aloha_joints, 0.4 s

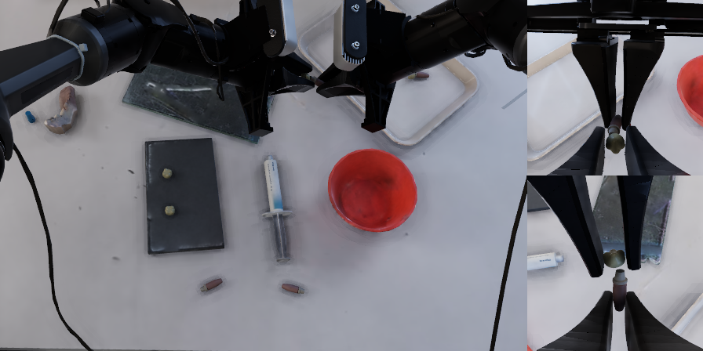R joints 1 115 -80 45 58 -106, 400 -104 105, 8 60 -79, 100 -5 6, 8. L joints -31 121 -83 -77 42 116, 396 -66 124, 18 -80 -57, -98 -10 -17, 15. Camera 4 8 704, 41 -5 -91, 2 -100 6
[-0.544, 2.111, -1.451, -1.349, 0.728, 2.029, 0.15, 0.010, 2.015, -1.401, 0.786, 1.010, -1.842, 0.08]

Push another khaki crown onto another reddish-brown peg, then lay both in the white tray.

[-0.552, 2.129, -1.476, -1.329, 0.730, 2.021, 0.00, 0.010, 2.015, -1.401, 0.786, 1.010, -1.842, 0.00]
